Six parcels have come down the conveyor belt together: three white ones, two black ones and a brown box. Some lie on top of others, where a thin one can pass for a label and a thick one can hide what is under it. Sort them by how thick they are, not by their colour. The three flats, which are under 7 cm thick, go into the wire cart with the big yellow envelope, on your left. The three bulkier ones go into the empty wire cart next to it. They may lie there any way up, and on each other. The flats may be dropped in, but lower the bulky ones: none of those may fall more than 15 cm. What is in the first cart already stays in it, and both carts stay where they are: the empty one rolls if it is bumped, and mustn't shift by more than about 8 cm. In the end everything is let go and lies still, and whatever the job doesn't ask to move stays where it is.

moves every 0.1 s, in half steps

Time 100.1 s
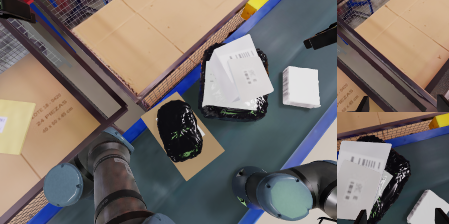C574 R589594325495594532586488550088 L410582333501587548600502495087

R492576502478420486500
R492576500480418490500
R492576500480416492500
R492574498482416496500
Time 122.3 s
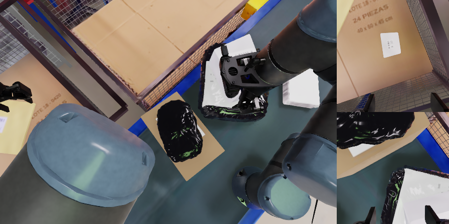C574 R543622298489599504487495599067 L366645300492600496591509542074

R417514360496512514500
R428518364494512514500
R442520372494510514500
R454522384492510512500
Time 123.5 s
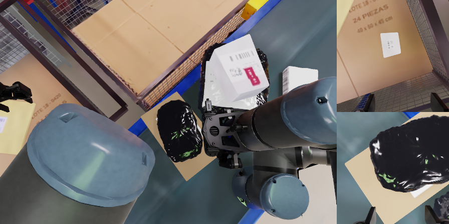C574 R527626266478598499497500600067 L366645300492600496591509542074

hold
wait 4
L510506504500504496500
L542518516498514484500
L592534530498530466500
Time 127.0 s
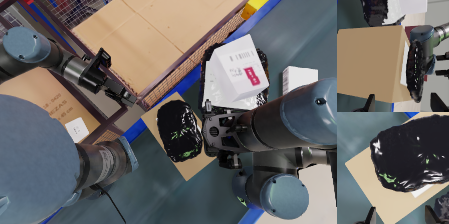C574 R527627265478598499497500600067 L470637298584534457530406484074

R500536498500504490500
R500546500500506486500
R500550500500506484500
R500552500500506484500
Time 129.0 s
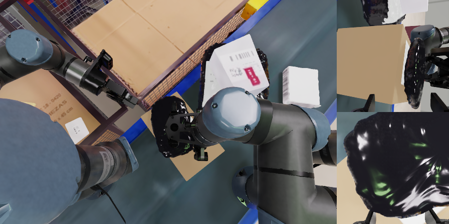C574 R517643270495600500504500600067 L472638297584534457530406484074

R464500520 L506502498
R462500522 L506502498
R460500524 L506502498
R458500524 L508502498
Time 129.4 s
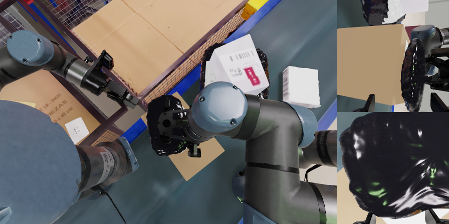C574 R513643273495600500504500600067 L472638296584534457530406484074

R456500526 L508502496
R456500526 L508502496
R456500526 L506502496
R464500520 L504502498
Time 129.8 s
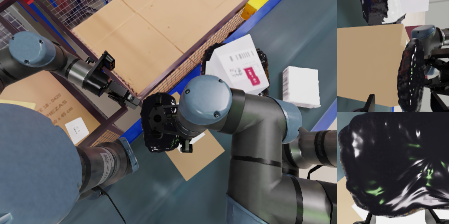C574 R507643276495600500504500600067 L473638296584534457530406484074

R468500518 L504502498
R472500516 L504502500
R474500516 L506502498
R476500514 L508502498
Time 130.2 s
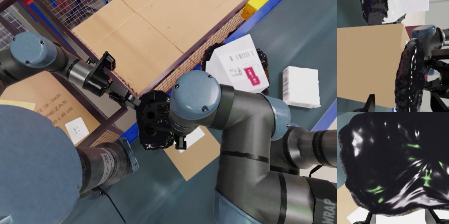C574 R504643278495600500504500600067 L474638296584534457530406484074

R482498512 L506502498500500500460
R488498508 L504502498500500500460
R494498504 L502502500500500500460
hold
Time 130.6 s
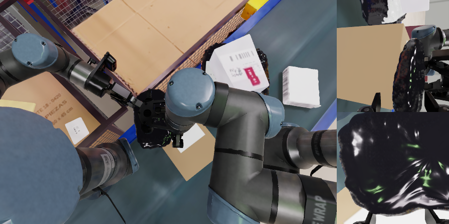C574 R502643279495600500504500600067 L474639295584534457530406484060

L500500500500500500460
L500500500500500500460
L500500500500500500465
L500500500500500500465
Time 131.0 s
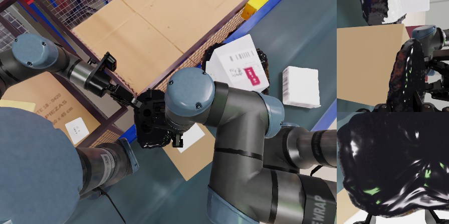C574 R502643279495600500504500600067 L474639295584534457530406484028

L500498500500500500472
L500498500500500500473
L500500500500500500473
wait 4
R506492496 L498488500
R514482494 L496476502
R520474490 L492466504
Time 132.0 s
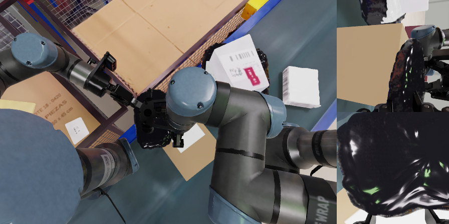C574 R502642279495600500504500600067 L474638295584534457530406484028

R524468486 L490458506
R526464486 L490454506
R528462484 L490452506
R528462484 L490452506
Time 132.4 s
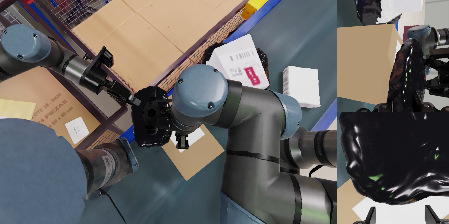C574 R505639277495600500504500600067 L474633296584534457530406485028

R528460484 L490452506
R522468486 L492462506
R516478490 L494474504
R510488494 L494484504
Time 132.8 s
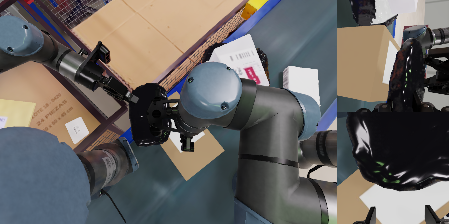C574 R508634275495600500504500600067 L473628296584534457530406485028

R506494496 L496492502
R502498498 L496496502
hold
hold
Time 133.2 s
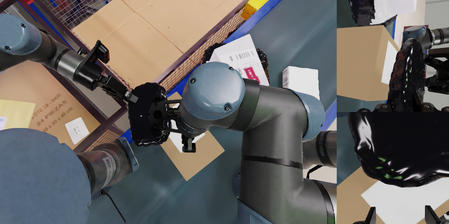C574 R509633275495600500504500600067 L472627296584534457530406484027

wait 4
L492498508
L464492532502498502490
L418482564504496504490
L360472599506492508490
L294462627510490510490
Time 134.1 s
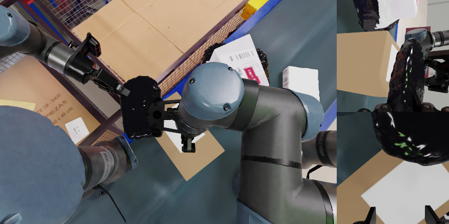C574 R509634275495600500504500600067 L466626301584536458531407483027

L322468605508490508490
L272466611508490510490
L222466605508488514490
L268474581506490512490
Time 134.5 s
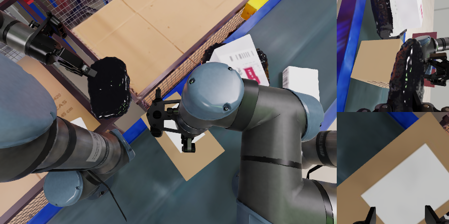C574 R509634275495600500504500600067 L441621316584541464536409481027

L214474571508488514490
L284482545504490510490
L230484531506488512490
L294490517504492510490
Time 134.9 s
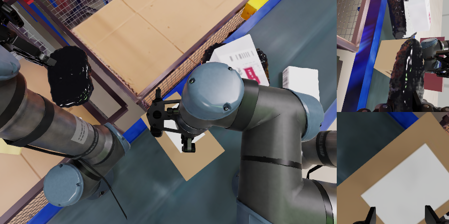C574 R509634275495600500504500600067 L407618324583547469543412480027

L238490499504490512490
L298494493502492510490
L248496471502490512490
L218500447500488512490
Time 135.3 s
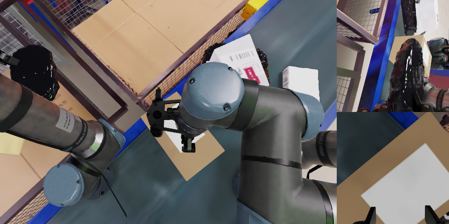C574 R509634275495600500504500600067 L379617324581551473548414481027

L268502449500490510490
L258504429498490510490
L272506417498490510490
L292508411498492510490
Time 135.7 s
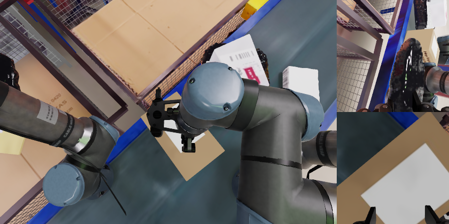C574 R509634275495600500504500600067 L353617318580555476552416483027

L332508421498492508490
L386506444498494504490
L434506464
L466504482
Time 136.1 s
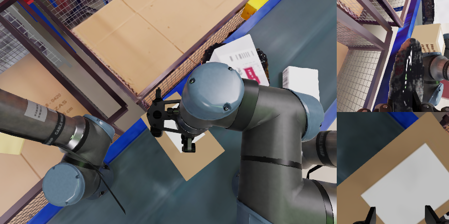C574 R509634275495600500504500600067 L333618309579557479555418485027

L484502492
L494502496
hold
hold
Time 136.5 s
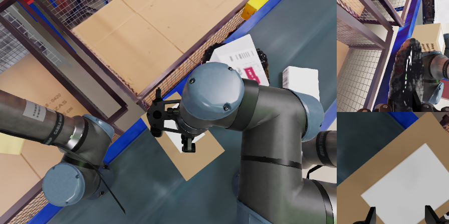C574 R509634275495600500504500600067 L332618308579557479555418485027

L500502500500502500526
L500502500500502500526
L500500502500502500526
L502500502500500500526
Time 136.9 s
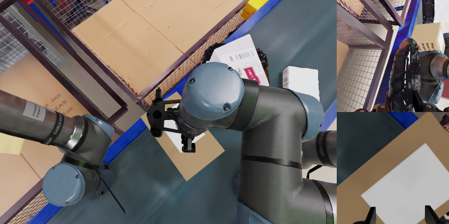C574 R509634275495600500504500600067 L332618308579557478555418485040

L502500502500500500521
hold
hold
hold
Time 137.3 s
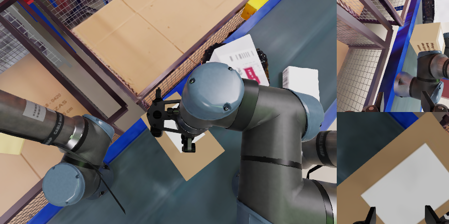C574 R509634275495600500504500600067 L332618308579557478555418485052

hold
hold
hold
hold
